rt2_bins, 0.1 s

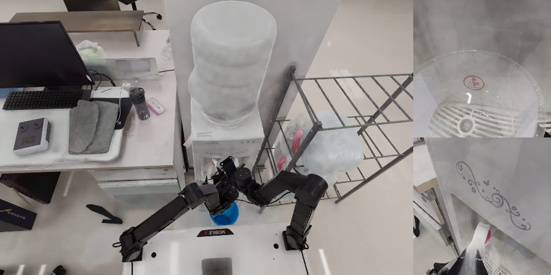R 312 -46 45, 74 52 -41, 58 -82 1, 9. L 348 -34 -122, 95 13 -30, 13 -99 -2, 84. Camera -130 40 947, 56 -4 -83, -6 -100 0

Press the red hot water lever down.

0 128 128 128 128 128 128 231 128 128 128 128 128 128 10
